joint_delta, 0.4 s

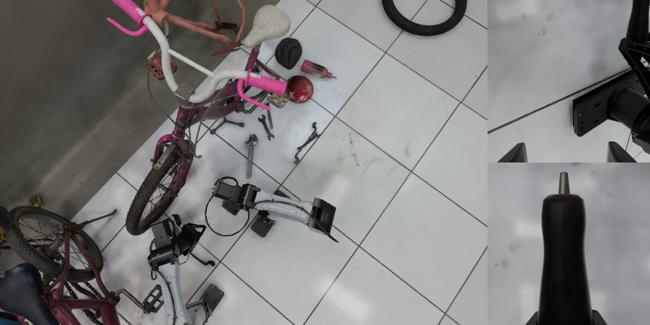R joints 19 48 33 -57 -3 18, 154 -167 85, 25 15 -96, 4 -99 -14, 22. L joints -35 81 62 -58 36 -35, 171 -9 166, -18 -59 -79, -1 -80 60, 40. Camera 6 -77 1420, 15 -18 -97, -81 -59 -1

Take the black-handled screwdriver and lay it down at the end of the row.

R323520458545518327478 L409558610408305385499
